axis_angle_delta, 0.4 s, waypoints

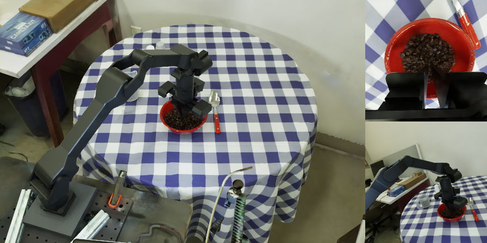R 443 -205 50, -2 2 -100, -38 -92 -1, 4. Camera -320 -432 903, 64 19 -74, 28 -96 -1

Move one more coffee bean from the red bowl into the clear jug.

position: 1.3 5.8 7.5; rotation: -0.03 -0.12 0.99 9.7; gripper: 0.0
